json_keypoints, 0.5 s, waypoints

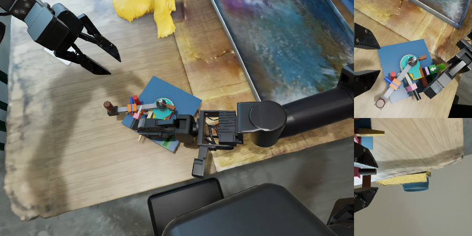R 343 105 161, 34 91 -24, 17 19 97, 33. L 498 133 274, -13 -45 -88, -50 80 -33, 37. Camera 170 38 709, 31 -8 -95, -25 -97 0
{"right": {"points": [302.4, -4.6, 189.8, 338.1, 99.7, 135.4, 347.1, 109.8, 186.9]}, "left": {"points": [513.5, 187.1, 380.4, 483.6, 155.8, 264.9, 511.9, 110.5, 283.7]}}

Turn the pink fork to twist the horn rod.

{"right": {"points": [336.1, -147.2, 215.2, 402.5, -57.9, 162.8, 407.2, -46.8, 215.2]}, "left": {"points": [513.5, 186.9, 380.4, 483.5, 155.8, 264.8, 511.9, 110.1, 283.8]}}
